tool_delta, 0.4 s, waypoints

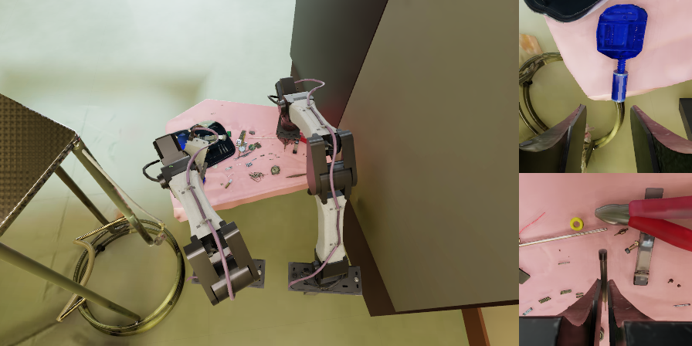R 93 864 571, 4 94 33, 98 3 -20, 5. L -218 811 370, -11 89 44, 95 22 -20, 40. Camera 906, 0 89 46, 100 0 0

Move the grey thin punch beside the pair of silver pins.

R505502469503505501495 L500500500500500500499
